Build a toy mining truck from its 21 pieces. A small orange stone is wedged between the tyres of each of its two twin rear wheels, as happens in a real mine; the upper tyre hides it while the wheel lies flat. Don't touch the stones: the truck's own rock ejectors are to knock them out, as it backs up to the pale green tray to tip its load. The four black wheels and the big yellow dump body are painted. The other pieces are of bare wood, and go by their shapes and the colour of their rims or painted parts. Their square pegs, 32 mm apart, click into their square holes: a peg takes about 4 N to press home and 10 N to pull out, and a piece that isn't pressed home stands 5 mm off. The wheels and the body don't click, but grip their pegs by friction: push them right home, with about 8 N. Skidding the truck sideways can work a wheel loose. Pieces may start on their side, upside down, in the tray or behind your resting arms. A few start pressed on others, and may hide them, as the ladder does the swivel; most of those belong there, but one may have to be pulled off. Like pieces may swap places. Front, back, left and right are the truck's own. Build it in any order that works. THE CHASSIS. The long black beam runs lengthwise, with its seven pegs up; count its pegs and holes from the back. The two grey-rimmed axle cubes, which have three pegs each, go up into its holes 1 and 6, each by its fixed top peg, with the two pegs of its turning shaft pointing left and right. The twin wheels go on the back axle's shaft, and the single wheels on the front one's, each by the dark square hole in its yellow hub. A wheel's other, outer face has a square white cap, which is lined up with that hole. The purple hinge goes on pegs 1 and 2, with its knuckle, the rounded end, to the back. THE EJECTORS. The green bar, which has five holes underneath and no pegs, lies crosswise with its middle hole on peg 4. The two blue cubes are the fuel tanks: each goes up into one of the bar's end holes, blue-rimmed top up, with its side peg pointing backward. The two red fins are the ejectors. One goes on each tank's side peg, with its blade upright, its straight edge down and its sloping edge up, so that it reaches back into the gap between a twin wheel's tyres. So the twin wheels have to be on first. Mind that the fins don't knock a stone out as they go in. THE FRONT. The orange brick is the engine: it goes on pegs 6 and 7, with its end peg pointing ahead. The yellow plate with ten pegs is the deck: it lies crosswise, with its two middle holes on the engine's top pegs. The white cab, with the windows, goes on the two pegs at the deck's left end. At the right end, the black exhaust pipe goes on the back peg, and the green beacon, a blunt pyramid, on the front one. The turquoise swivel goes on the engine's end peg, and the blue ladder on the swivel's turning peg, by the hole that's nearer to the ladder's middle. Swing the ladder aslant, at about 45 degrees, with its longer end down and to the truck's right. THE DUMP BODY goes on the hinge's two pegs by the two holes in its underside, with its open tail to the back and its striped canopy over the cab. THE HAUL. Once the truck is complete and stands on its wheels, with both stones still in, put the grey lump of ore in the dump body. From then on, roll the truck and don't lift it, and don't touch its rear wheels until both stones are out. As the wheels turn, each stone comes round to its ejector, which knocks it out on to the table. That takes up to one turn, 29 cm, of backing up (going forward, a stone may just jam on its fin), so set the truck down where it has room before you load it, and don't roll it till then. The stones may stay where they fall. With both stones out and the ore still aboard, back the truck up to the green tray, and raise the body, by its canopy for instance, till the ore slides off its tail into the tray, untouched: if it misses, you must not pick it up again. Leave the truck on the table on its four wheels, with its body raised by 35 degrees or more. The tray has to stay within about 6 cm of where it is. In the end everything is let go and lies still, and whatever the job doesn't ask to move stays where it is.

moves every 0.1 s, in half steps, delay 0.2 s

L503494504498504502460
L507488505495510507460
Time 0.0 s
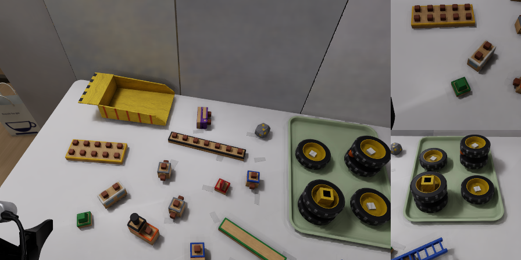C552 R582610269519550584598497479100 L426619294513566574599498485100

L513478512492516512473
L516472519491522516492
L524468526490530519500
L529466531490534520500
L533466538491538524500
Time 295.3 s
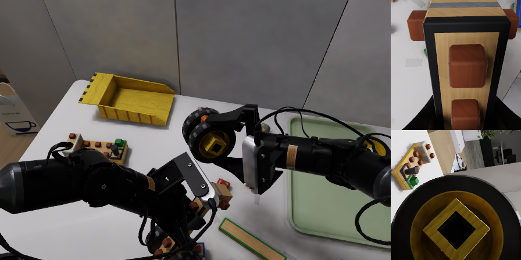C552 R505612333412524541487405528090 L499629302557581509541481411031

R459478519516490507490
R467482509514492507490
R474484501512492508490
R477484497512494508490
R479482496510494508490
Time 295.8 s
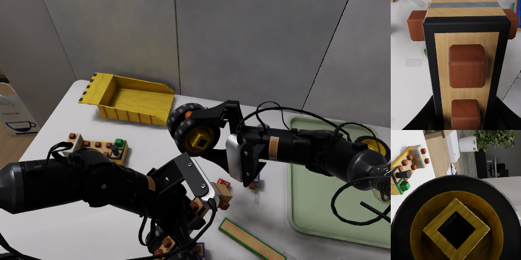C552 R499614336409521536485403519090 L499629302557581509541482411031

R486478491510496508490
R491478488506498507490
R495480485506498507490
R495480485504498507490
R494474489504498507490
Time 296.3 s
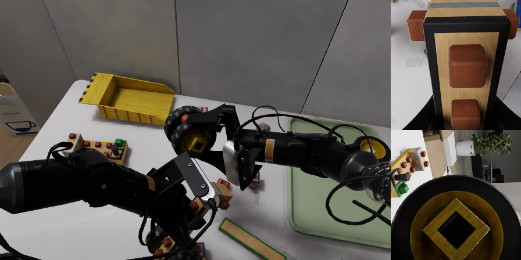C552 R497616336408520534485402516090 L499629302557581510541482411031

R494470493504500507490
R492470493504500507490
R495470495504500507490
R495468495504500507490
R493470495504500507490
R492470493504500507490
R495470495504500507490
R495470495504500507490
R492470493504500507490
R492470493504500507490
R494470493506500507490
R490452490508500511490
R485434489511498514490
R487438488509498514490
R490448490506498511490
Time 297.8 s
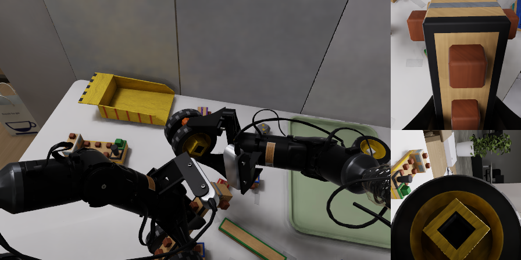C552 R497616335408520534485402516090 L499629302557581510541482411031

R491460494506500509490
R493468495504500507490
R493472495503500505490
R495476497503500505490
R495478497
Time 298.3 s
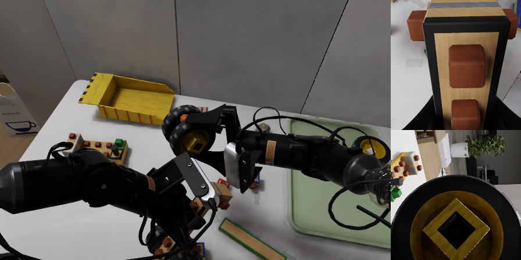C552 R497613334408517534487402514090 L499629302557581510541482411031

R496482499
R496484499503500504490
R498486498
R498488498
R498492500500500502490
R498494500
R498496500
R498492498
R498490498
R498488498
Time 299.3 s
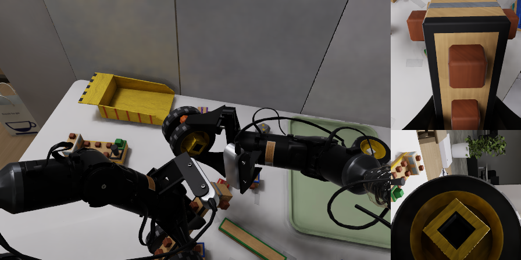C552 R497614334408517534487402514090 L499629302557581510541482411031

R498488498
R496488499
R495486497
R498488498
R498488498
R498488498
R498488498
R498488498
R498488498
R498488498
R498488498
R498490498
R500490500
R500492500
R500492500
R500492500
R500492500
R500492500
R500492500
R500494500
R500496500
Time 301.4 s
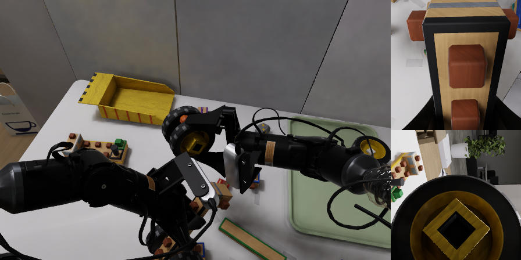C552 R496613334408517534487402514090 L499629302557581510541482411031

hold
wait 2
R503508493
R505516487502500498490
R510526480501498496490
R513532475
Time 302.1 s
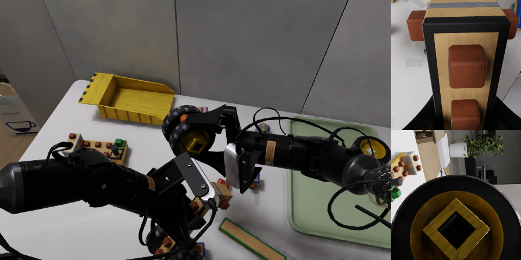C552 R497613334408516534488402514090 L499629302557581510541482411031

R513534473501498494490
R515536472501500494490
R515532474
R515530476501500496490
R511522485
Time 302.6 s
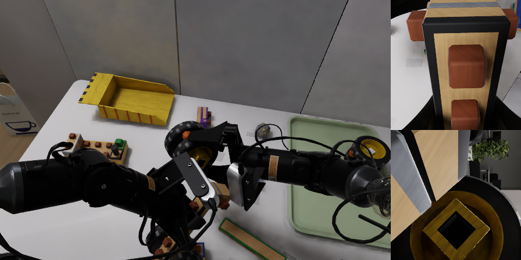C552 R498618328407519533485402512090 L499629302557581510541482411031

R509518486
R508516488500500498490
R508516488
R509514486
R509510484
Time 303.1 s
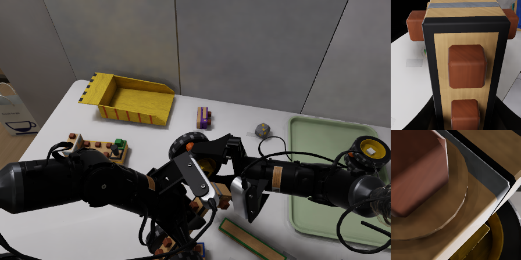C552 R500623325408520533483402512090 L499629302557581510541482411031

R507508486500500498490
R507504486
R508504488
R506504491
R505506495
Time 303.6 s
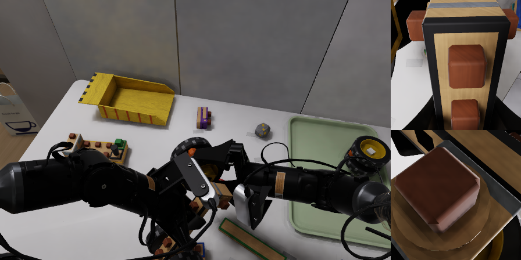C552 R501624322408521533482402511090 L499629302557581510541482411031

R505506497
R504506497
R504506497
R504506497
R504506497
R504506497
R503506495
R503506495
R502504498
R502504498
hold
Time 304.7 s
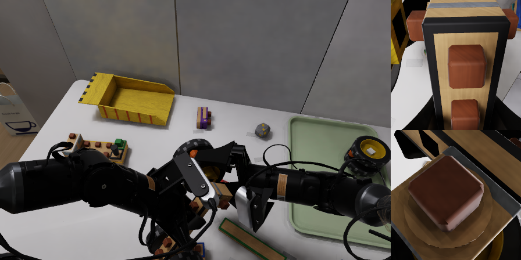C552 R502624321408521533482402512090 L499629302557581510541482411031

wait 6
R502502500
R502504500500498500490
hold
R500504498
R500506498
R500506498
R500506498
R500506500
R500506500
R498506498
R498506498
R498506498
R498506498
R498506498
R498506498
R498506498
R498504500
R500504500
